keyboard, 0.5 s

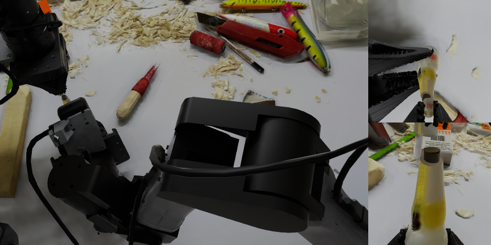R -168 707 350, -39 27 88, 90 -9 43, 25. L -182 628 367, 12 98 -12, -21 15 97, 9. Camera 739, 0 90 44, 100 0 0

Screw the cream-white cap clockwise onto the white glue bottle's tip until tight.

R> x10 L> f2 s1 x3
